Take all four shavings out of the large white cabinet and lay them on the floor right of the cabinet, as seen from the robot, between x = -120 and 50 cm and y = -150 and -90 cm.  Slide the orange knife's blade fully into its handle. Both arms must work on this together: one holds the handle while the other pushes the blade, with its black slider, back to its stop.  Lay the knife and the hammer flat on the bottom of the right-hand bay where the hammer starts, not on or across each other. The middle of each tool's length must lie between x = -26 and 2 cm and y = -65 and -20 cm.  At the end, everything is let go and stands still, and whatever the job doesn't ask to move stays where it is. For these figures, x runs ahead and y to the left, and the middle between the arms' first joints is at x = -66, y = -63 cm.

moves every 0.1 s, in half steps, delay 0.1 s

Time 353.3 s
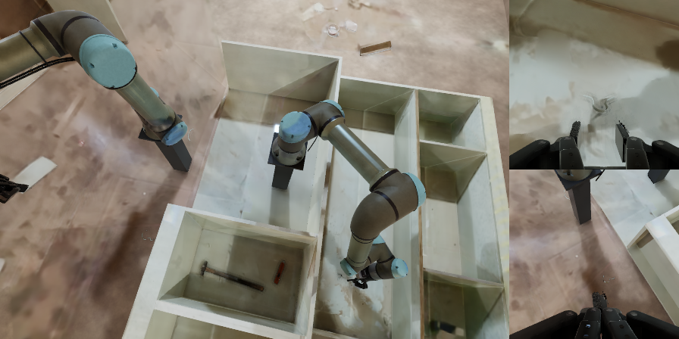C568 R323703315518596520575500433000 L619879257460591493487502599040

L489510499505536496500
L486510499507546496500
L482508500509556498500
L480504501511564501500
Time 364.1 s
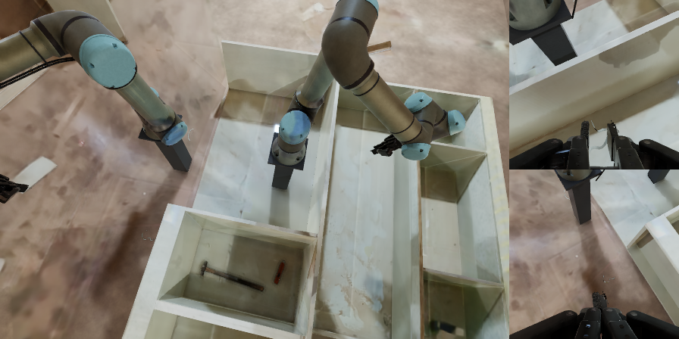C568 R323703315518596520575500433000 L626763382454588509554520582022

L473422601489470493490
L469422599488470492490
L460420596488470492490
L456420594489470491490
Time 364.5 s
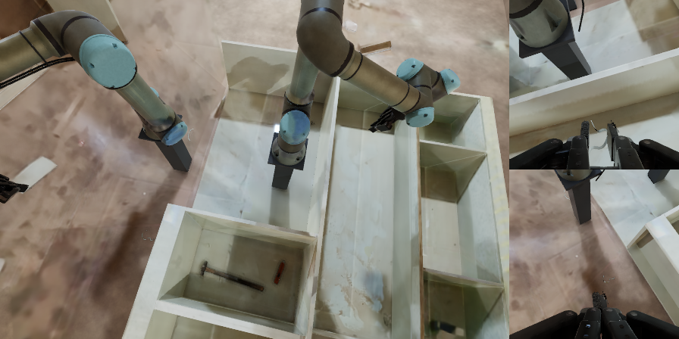C568 R323703315518596520575500433000 L621750400457590494539524589022

L450418589492470491490
L447420586491470489490
L439418580491470489490
L435418578491470489490
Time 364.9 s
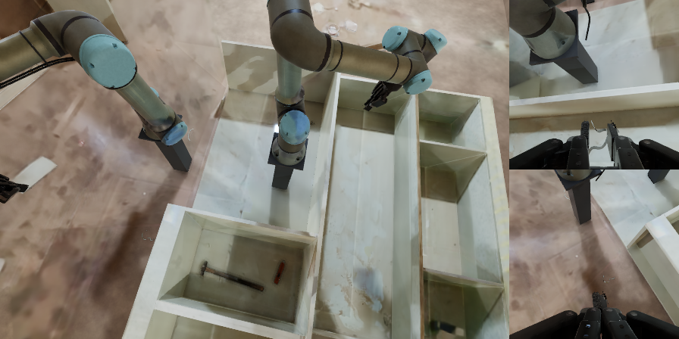C568 R323703315518596520575500433000 L612735416464592481523528593021

L436424564494474490490
L443434553495478491490
L466462528498486494490
L485484513499494498490
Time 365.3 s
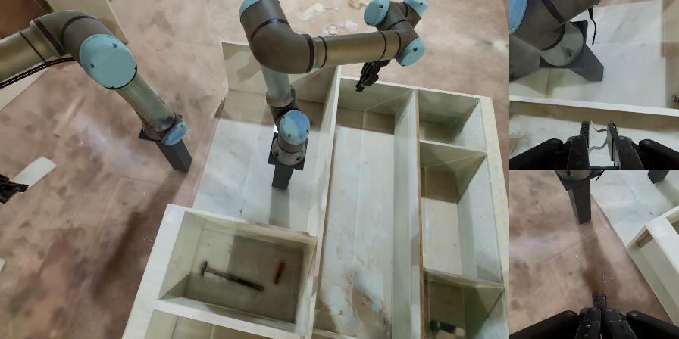C568 R323703315518596520575500433000 L601723428473593473510531595021

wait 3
L498502504
L491510521501494502490
L480524545503486503490
L467540570504478507490
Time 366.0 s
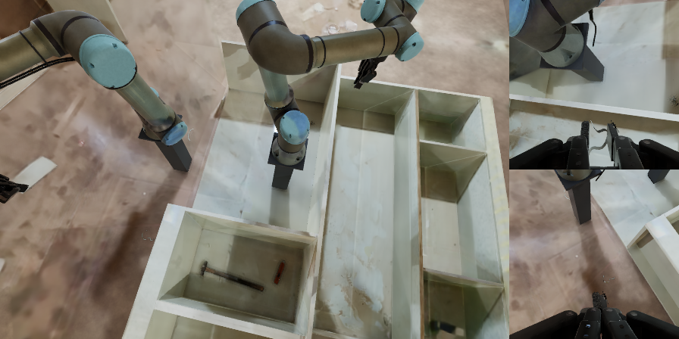C568 R323703315518596520575500433000 L599723431474593472507531595021

L450554589503472510490
L429566602503466513490
L404576612504460515490
L381584613503456516490
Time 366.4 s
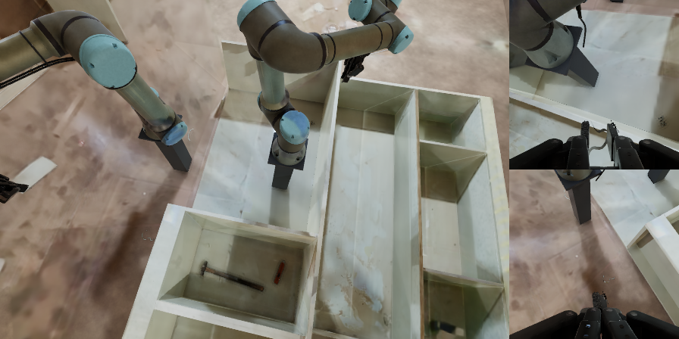C568 R323703315518596520575500433000 L589732447474592469487528595021

L355590611501452517490
L331596597500450518490
L308598580498448520490
L294600556495446519490
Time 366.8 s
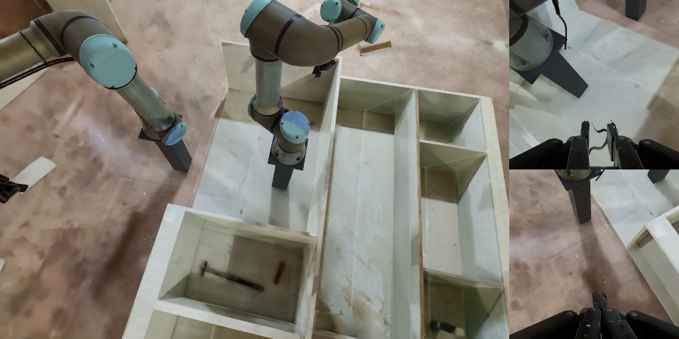C568 R323703315518596520575500433000 L563748466474589462457524587021

L282600529494446518490
L276600497491446518490
L280594468490448516490
L291590440489450515490
